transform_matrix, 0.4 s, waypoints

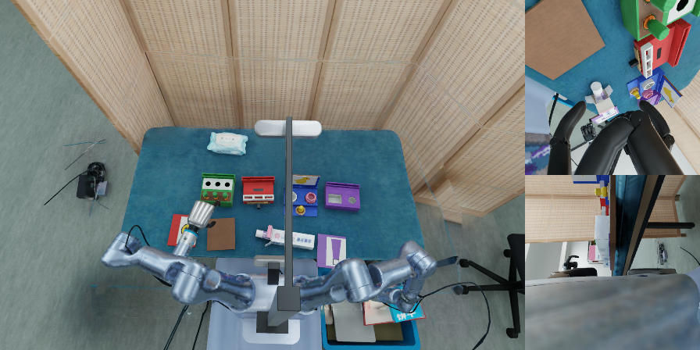R 104 -301 3, 71 71 0, 0 0 -100, 33, tips -8 96 116, -25 122 142, -25 80 84, -39 82 69, -57 80 62. L 308 234 170, 17 -67 -72, 87 -24 43, 63, tips 32 84 127, 56 135 144, 46 80 85, 53 84 62, 67 80 48. Camera -134 30 1366, 47 1 -88, 3 -100 0
right matrix: 0.707 0.005 0.707 0.104 -0.707 -0.003 0.707 -0.301 0.006 -1.000 0.001 0.003; gripper: 0.033; thumb: -0.008 0.096 0.116; index: -0.025 0.122 0.142; middle: -0.025 0.080 0.084; ring: -0.039 0.082 0.069; little: -0.057 0.080 0.062
left matrix: 0.461 0.871 0.172 0.308 0.704 -0.241 -0.668 0.234 -0.540 0.429 -0.724 0.170; gripper: 0.063; thumb: 0.032 0.084 0.127; index: 0.056 0.135 0.144; middle: 0.046 0.080 0.085; ring: 0.053 0.084 0.062; little: 0.067 0.080 0.048

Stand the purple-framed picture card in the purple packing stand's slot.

right matrix: 0.707 0.008 0.708 0.147 -0.708 0.001 0.707 -0.286 0.005 -1.000 0.006 0.004; gripper: 0.032; thumb: -0.008 0.096 0.115; index: -0.025 0.121 0.141
left matrix: 0.461 0.871 0.171 0.308 0.703 -0.241 -0.669 0.234 -0.541 0.429 -0.723 0.170; gripper: 0.067; index: 0.057 0.134 0.144
